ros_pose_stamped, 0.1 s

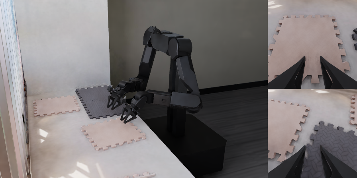R 549 105 56, 67 26 -70, 36 -93 0, 41. L 526 299 49, 69 10 -72, 11 -99 -2, 42. Base. Camera 1017 1742 801, -34 -88 -34, -93 36 0
right_pose: {position: {x: 0.5486, y: 0.1048, z: 0.0560}, orientation: {x: -0.906, y: -0.168, z: -0.381, w: 0.073}}
right_gripper: {position: 0.0414}
left_pose: {position: {x: 0.5256, y: 0.2991, z: 0.0485}, orientation: {x: -0.925, y: -0.049, z: -0.376, w: 0.032}}
left_gripper: {position: 0.0416}
base: {forward: 0.0000, left: 0.0000, turn_left: 0.000}

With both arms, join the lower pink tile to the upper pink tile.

right_pose: {position: {x: 0.5390, y: 0.1131, z: 0.0453}, orientation: {x: -0.909, y: -0.167, z: -0.373, w: 0.077}}
right_gripper: {position: 0.0420}
left_pose: {position: {x: 0.5236, y: 0.3024, z: 0.0469}, orientation: {x: -0.924, y: -0.050, z: -0.378, w: 0.032}}
left_gripper: {position: 0.0417}
